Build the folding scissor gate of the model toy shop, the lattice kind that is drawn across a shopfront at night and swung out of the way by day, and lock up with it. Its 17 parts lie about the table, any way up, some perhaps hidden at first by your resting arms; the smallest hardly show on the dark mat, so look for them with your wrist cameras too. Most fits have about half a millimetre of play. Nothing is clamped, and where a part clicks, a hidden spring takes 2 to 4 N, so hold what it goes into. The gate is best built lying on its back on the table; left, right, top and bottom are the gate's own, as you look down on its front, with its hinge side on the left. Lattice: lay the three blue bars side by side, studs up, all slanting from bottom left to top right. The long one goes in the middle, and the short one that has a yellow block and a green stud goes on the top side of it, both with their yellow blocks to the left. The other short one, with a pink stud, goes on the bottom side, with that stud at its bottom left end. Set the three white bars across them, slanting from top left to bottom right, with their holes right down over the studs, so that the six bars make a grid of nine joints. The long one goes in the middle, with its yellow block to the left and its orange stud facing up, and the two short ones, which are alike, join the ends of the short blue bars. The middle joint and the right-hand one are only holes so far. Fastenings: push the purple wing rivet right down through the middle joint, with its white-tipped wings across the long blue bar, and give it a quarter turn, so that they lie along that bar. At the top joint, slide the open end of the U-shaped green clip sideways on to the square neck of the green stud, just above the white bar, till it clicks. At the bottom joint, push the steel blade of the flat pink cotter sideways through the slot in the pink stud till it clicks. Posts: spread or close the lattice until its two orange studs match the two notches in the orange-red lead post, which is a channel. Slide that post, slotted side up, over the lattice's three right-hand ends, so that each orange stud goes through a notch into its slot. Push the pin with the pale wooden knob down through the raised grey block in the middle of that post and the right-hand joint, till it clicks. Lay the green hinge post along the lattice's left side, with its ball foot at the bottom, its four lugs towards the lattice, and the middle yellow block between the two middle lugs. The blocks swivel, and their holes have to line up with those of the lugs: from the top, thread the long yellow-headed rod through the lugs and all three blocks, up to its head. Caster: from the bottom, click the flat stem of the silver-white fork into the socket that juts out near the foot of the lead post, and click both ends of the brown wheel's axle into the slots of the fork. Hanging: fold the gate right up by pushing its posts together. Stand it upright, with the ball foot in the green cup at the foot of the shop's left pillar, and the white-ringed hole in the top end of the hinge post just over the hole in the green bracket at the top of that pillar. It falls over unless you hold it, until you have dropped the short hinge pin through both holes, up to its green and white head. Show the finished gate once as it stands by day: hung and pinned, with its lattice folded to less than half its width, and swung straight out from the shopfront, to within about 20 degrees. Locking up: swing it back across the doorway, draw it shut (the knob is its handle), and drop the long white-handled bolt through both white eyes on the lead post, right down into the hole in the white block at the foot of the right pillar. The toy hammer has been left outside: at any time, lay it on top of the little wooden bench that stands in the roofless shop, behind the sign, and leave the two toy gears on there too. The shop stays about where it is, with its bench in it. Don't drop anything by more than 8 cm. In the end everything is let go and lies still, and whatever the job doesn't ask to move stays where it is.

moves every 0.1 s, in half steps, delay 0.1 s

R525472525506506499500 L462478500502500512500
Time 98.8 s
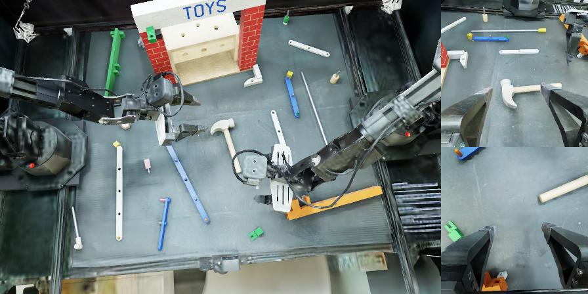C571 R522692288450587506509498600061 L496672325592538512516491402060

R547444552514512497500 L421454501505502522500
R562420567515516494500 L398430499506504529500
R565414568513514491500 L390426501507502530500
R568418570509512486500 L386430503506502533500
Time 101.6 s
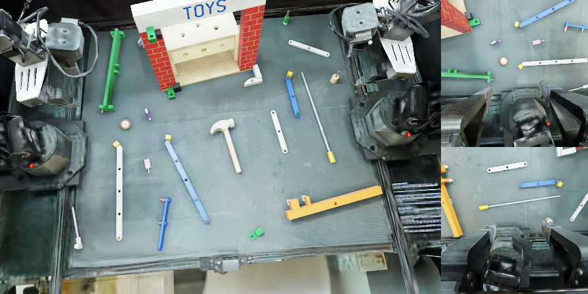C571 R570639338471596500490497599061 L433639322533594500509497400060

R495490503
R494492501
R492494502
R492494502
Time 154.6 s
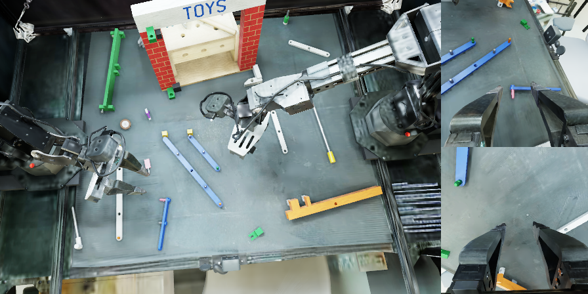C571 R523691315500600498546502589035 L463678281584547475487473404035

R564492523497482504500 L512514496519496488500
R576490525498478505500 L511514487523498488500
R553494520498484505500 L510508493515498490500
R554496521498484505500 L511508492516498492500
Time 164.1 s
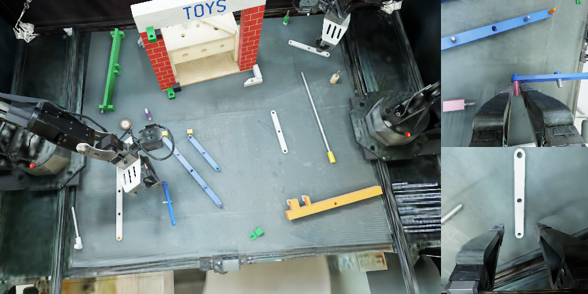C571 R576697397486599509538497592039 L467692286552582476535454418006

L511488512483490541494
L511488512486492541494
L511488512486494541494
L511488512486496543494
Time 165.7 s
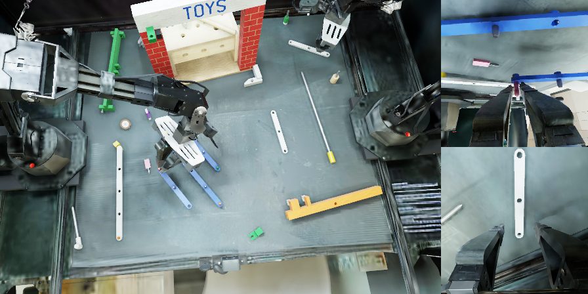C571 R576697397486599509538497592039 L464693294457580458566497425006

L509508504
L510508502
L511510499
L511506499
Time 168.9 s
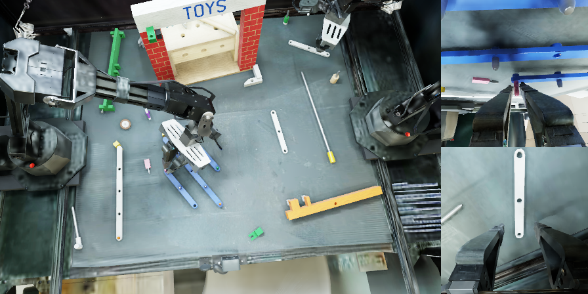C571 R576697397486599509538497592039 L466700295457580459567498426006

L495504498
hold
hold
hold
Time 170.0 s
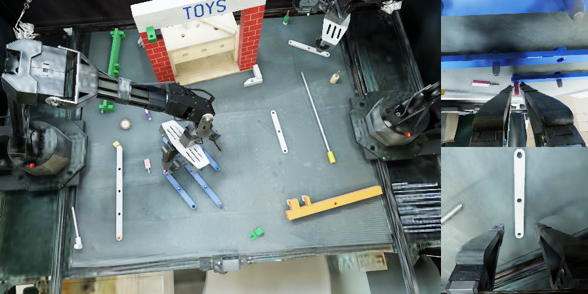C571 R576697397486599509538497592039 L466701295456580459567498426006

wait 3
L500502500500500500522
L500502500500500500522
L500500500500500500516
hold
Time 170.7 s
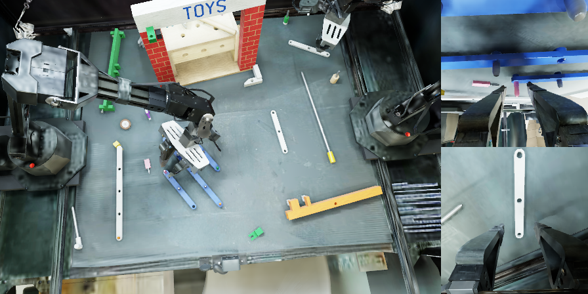C571 R576697397486599509538497592039 L465701295456580459567498426026

hold
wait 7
R501514502
R499524503
R500524500
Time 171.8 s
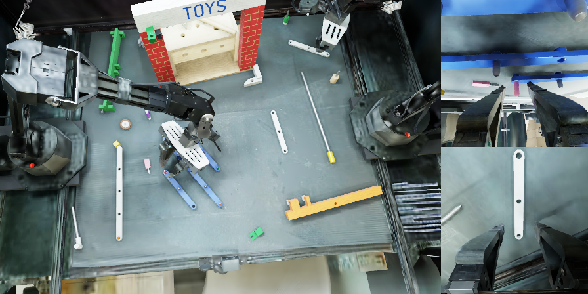C571 R576698397486599509538497592039 L465701295456580459567498426026

R503524496
R503524494
R503522494
R503522494
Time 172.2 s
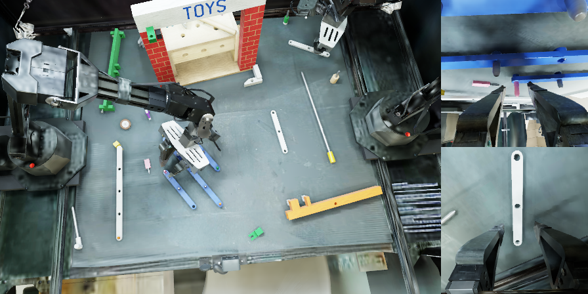C571 R575701398486598509538497592039 L465701295456580459567498426026

R503522494
R503522494
R505516493
R505510493
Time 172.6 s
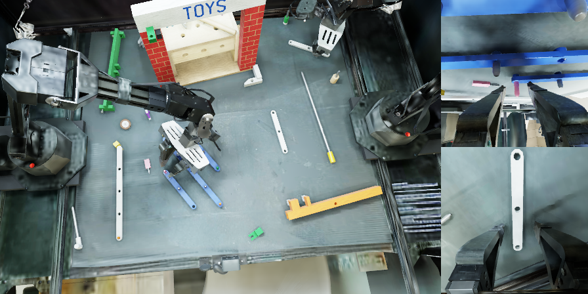C571 R575704398486598509538497592039 L465701295456580459567498426026

R505506493
R503504494
R503504494
R503504494
R503504494
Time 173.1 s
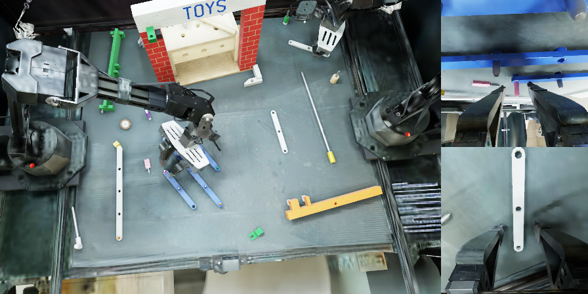C571 R576704398486599509538497592039 L465701295456580459567498426026

R503502496500500500470
R503502496500500500470
R503502501500500500481
R502504499
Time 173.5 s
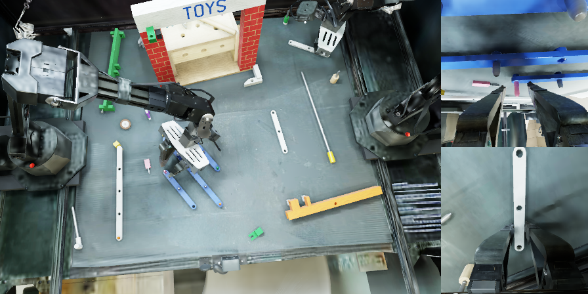C571 R576704397485598509538497592014 L465701295456580459567498426026

hold
hold
R502502499500500500505
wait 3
R500480500 L500490500
R500456500 L500478500
R493438479500488500500 L500462500
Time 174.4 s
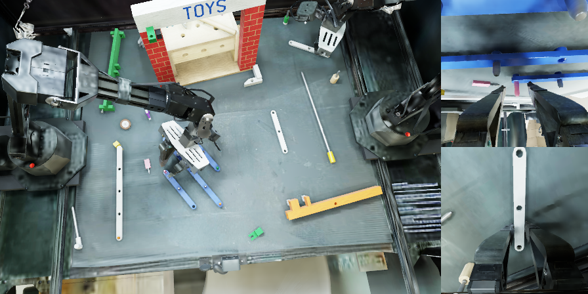C571 R577703396486599507538498593014 L465701295455579459567499426026

R482428462503478501500 L503448501
R470446443504468503500 L502432504503502489500
R466466425503462501500 L499424507508506480500
R470482434503468501500 L497434506508506480500
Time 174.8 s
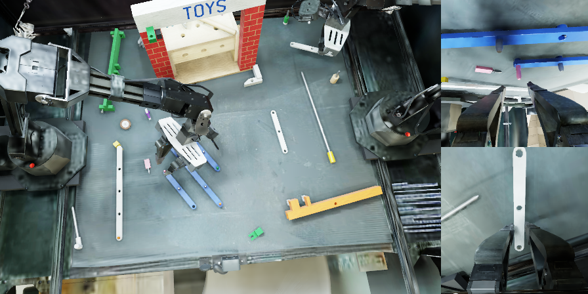C571 R574695387485599506523498597014 L464692295457581460565497424026

R472484433501466502500 L487446509508508476500
R474486428501464502500 L480456513509512470500
R476488436501468502500 L483462511510512472500
R476488432501466502500 L481464512510512472500
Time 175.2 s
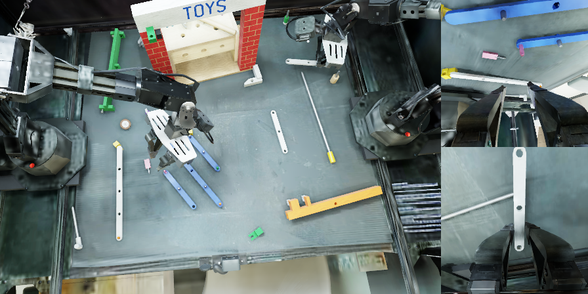C571 R570693375484599503504498600014 L461685297467588466560493421026

R473488426501464502500 L478462514511514469500
R476488432500468500500 L482466514510512472500
R475488430498468501500 L481466515510512472500
R475488425498466501500 L479464516511514469500
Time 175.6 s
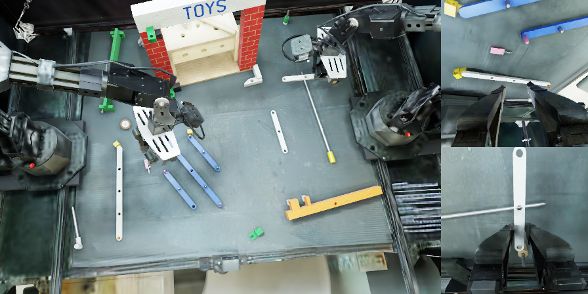C571 R567692364484599500485498599014 L457680299478594473553488416026

R477490435501468502500 L482468514510512472500
R477490431500466500500 L481468512510512472500
R475488425500464500500 L478466514512514471500
R478490432498468501500 L482468514511512474500
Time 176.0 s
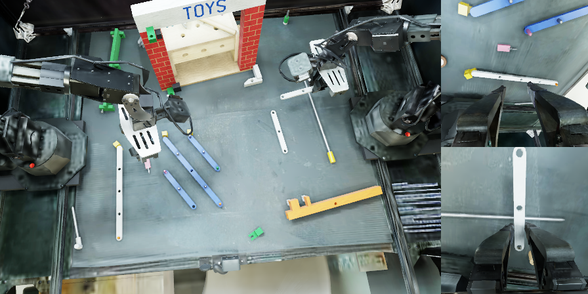C571 R563691352485599497465498594014 L453675301492598480544486411026

R477488431499468503500 L483468516512514471500
R475488425499466503500 L481466515513514468500
R476490432500470500500 L484470513511512474500
R467488433500466500500 L482468514512512471500
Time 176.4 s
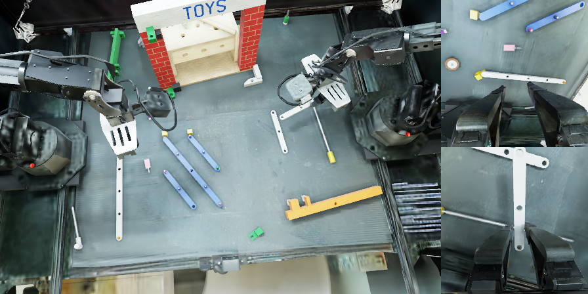C571 R561690340486599493448498585014 L449669303507599487535485408026

R455486436499462503500 L477466517514516470500
R461488448499470503500 L487472514512512476500
R453488450499474503500 L487472514512512476500
R439486448499474503500 L483470516513512473500
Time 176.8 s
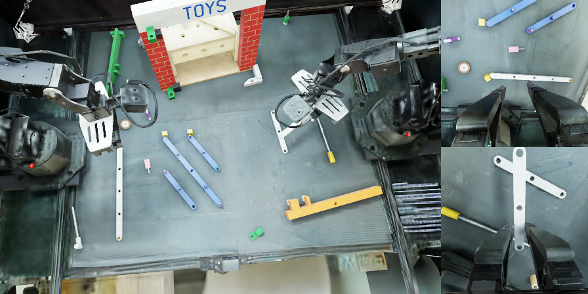C571 R556689331487599491434498575014 L446664306521598492526487404026

R443486451499476503500 L486472512512510476500
R433488458499484503500 L487474514511510478500
R422488464499490503500 L489474513513510477500
R412488465497490504500 L487472514512510476500
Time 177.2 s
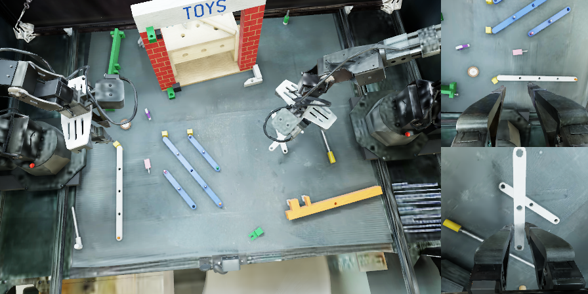C571 R546689325489599489426499567014 L442659308534594497519490402026

R433490472499494503500 L491480509509508482500
R432490477499494503500 L492480511510508484500
R423490482499494503500 L490478512512508480500
R409488482497492504500 L487472514513510477500
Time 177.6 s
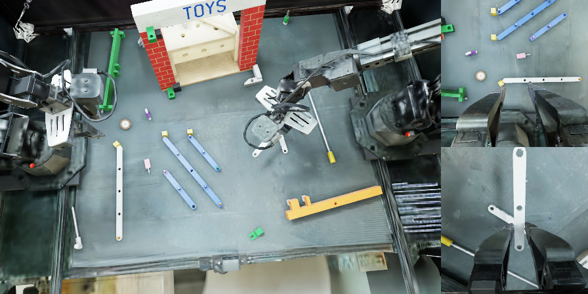C571 R534689322489599489424499565014 L439655309545589500513493401026

R430486482498494505500 L492480511511508483500
R430486482498494505500 L501490506507504492500
R418486482500494504500 L506498503
R407486478500492504500 L508500503
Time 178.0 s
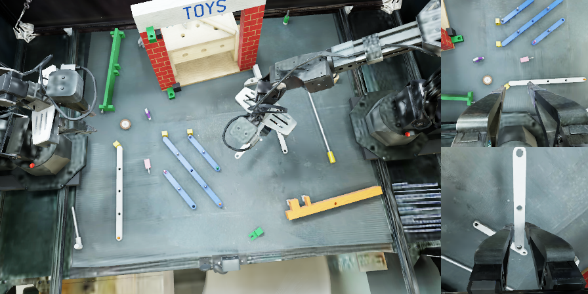C571 R523689321490599488423499563014 L437653310552586502509497400026

R432484482500492504500 L508500503
R429484481498492505500 L508500503
R420484481498492505500 L508500503
R408482480498492505500 L505500502
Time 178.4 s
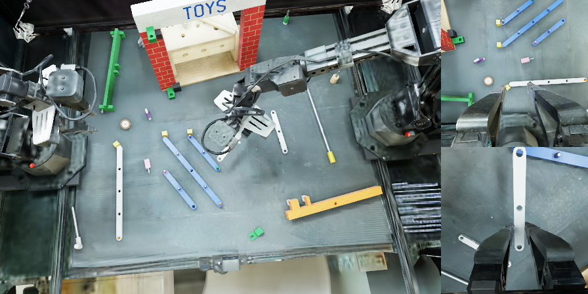C571 R511690320490599488421499561014 L438653311552585502509497400026

R431480480500494504500
R431478480500494504500
R421480478498492505500
R409478477499492507500
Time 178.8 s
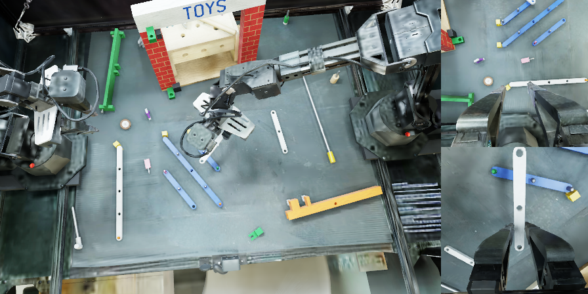C571 R499690318491599488419500558014 L438653311551586502509498400026

R431476480499494507500
R430476478499492507500
R423474477499492507500
R423474477498492505500
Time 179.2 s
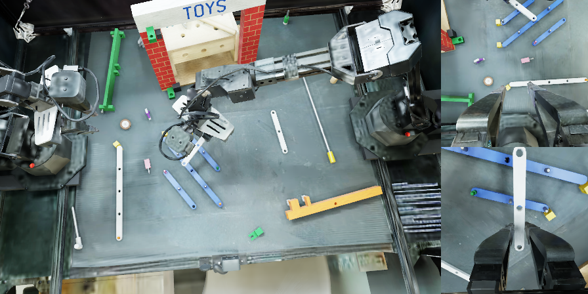C571 R487691317491599487417500556014 L438653311552586502508498400026

R431470480499494507500
R456470480499494507500
R466480482499494507500
R469486480499496507500
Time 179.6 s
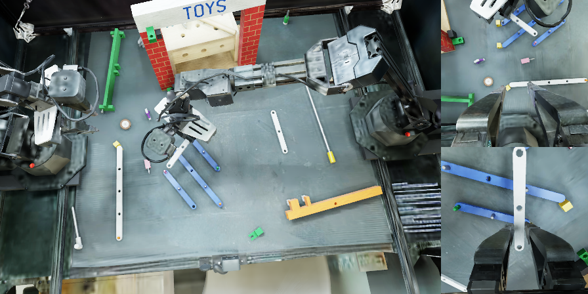C571 R479692317492599487416500555014 L438653311552586502509498400026

R472490481499496507500
R476484483499496507500
R482482482499496507500
R486482482499496507500
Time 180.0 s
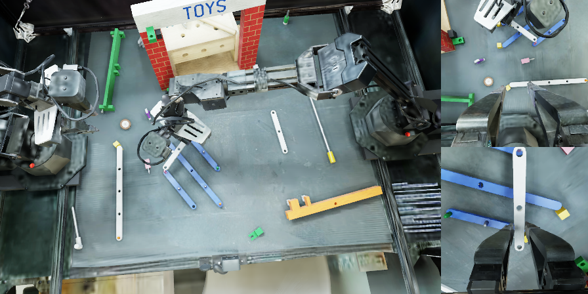C571 R477695316492599487416500554014 L438653311552586502509498400026

R488484481499498507500
R488482481500498509500
R489482483499498507500
R493486483498496505500
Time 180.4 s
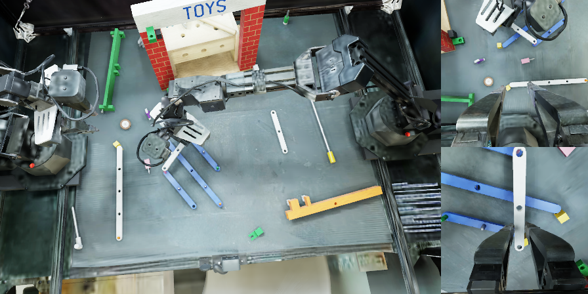C571 R476697316491599488416499554014 L438653311552586502509498400026

R494484485498498505500
R494484485
R497482486
R497480486
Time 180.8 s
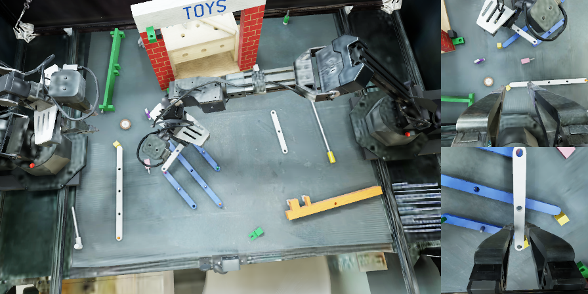C571 R476697316490599487416499554014 L438652311552586502509498400026

R495480487
R495478487
R495478487
R496478488
R496480488
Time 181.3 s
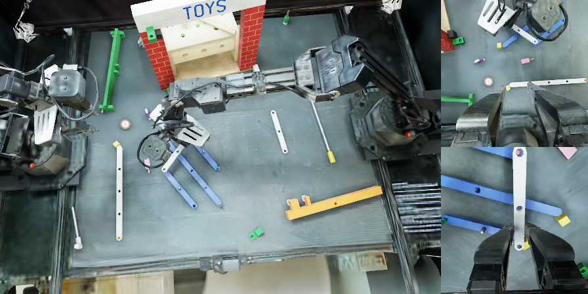C571 R476698314491599487415499553014 L438652311552586502509498400026

R495480498
R495484503
R497490504
R497494504
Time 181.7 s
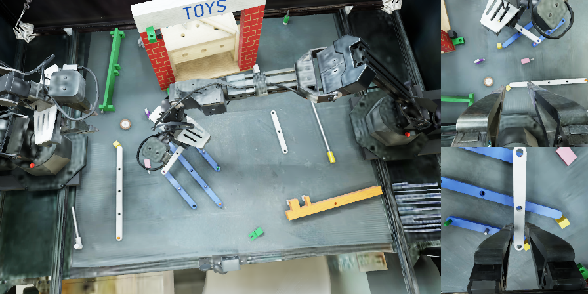C571 R476696314490599487415498553014 L438652311552586502509498400026

R497496504
R497500504
R497500504
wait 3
R499504507505500497500
R499508512509498495500
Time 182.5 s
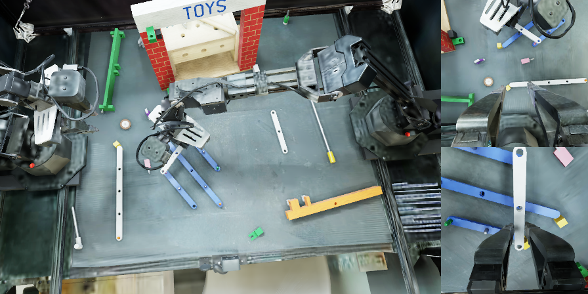C571 R475694314489599487415497553014 L438652311552586502509498400026

R503512510506498495500
R505522504503500494500
R505524502
R504522500
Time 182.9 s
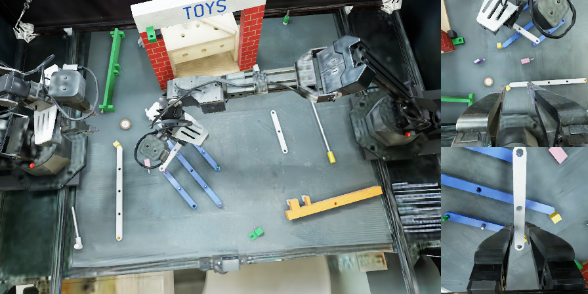C571 R475693315489599490415496552014 L438652311552586502509498400026

R505522502
R505524502
R504516500
R503508501
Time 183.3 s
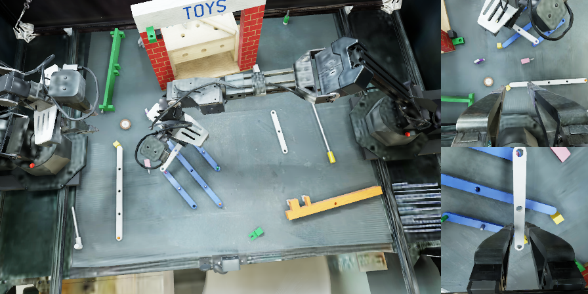C571 R475695315491599490415497552014 L438652311552586502509498400026

R502506499
hold
hold
hold
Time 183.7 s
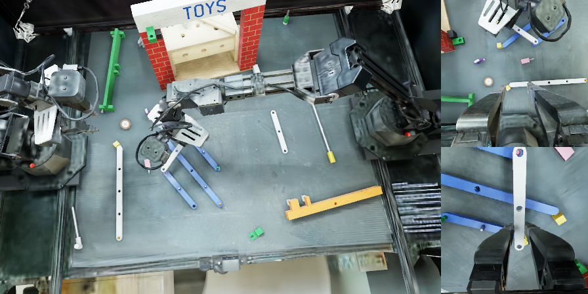C571 R475696316491599490415498552014 L438652311552586502509498400026

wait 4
R501502497
R502504495
R502504495
R504504498
R505504497
R505504497
R505504497
R504502498
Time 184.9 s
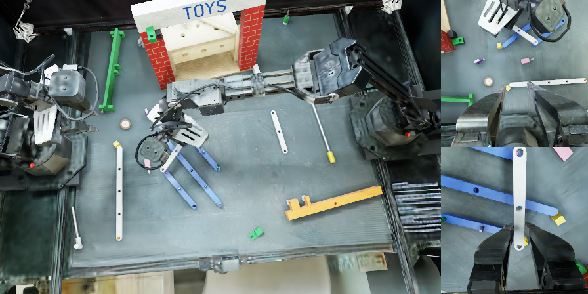C571 R475696315491599490415497552014 L438652311552586502509498400026

R504502498
hold
hold
hold
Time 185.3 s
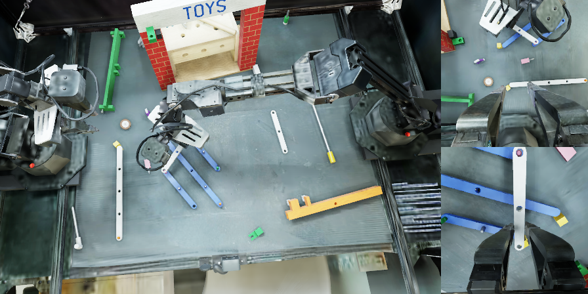C571 R476697315491599490415498552014 L438652311552586502509498400026

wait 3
R499500498
R499500498
hold
R500502500
R500504500
hold
R498502501
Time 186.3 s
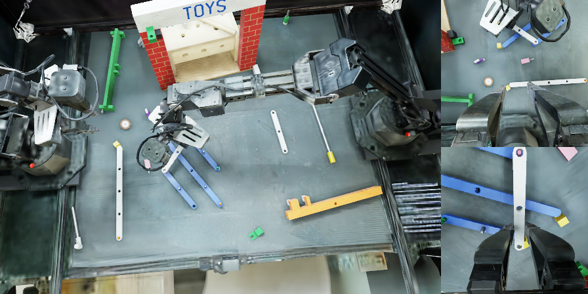C571 R476697315491599490415498552014 L438652311552586502509498400026

R500506500
R501508497
R499506503
R498506505
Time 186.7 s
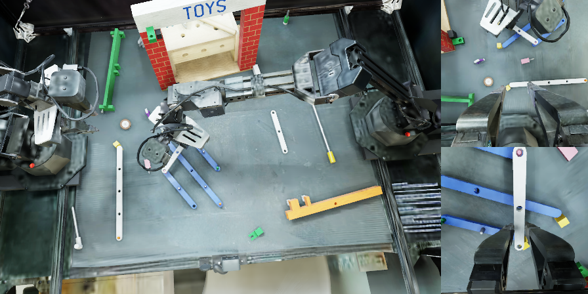C571 R476698315491599490415497553014 L438652311552586502509498400026

R499506503
R499508503
R499508503
R499510503
R499512503
R499516503
R502516504
